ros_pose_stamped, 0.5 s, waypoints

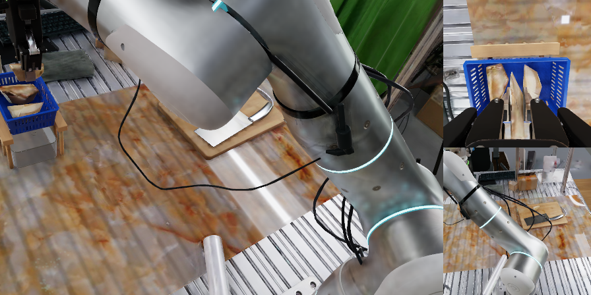R 720 292 210, 0 1 -100, -100 3 0, 14. Camera -22 478 804, 47 -54 -70, -55 -80 24
pose: {position: {x: 0.7199, y: 0.2924, z: 0.2100}, orientation: {x: -0.695, y: 0.719, z: 0.001, w: 0.003}}
gripper: {position: 0.0141}

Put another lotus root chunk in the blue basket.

pose: {position: {x: 0.7174, y: 0.3092, z: 0.1513}, orientation: {x: -0.708, y: 0.707, z: 0.002, w: 0.003}}
gripper: {position: 0.0030}
